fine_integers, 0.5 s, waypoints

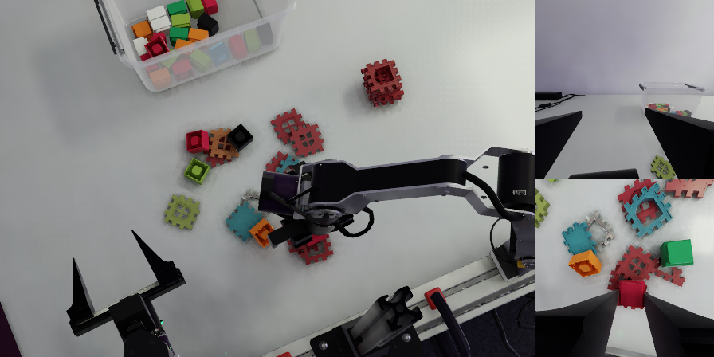R 171 3 43, -1 7 -100, 5 -100 -7, 31. L 239 304 196, 100 5 -7, 5 -100 -2, 88. Camera -57 186 1381, 24 -11 -96, -41 -91 0
17139,296,4340,-30749,-768,157,3131,23853,30442,19574,-22646,-363,-21120,8780

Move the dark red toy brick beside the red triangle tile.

17387,565,7646,-30559,-756,-78,1226,23853,30443,19574,-22646,-363,-21120,8780
